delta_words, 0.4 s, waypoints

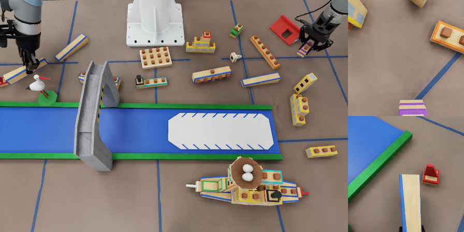R -541 744 538, -38 87 -31, -63 1 78, 23. L 610 738 680, 1 100 0, -72 0 69, 32. Camera 791, 4 91 42, 100 -5 0

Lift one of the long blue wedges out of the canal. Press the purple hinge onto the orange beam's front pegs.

R right 1 up 4 tipaway 0 close 23 L up 5 away 1 tipaway 0 close 32
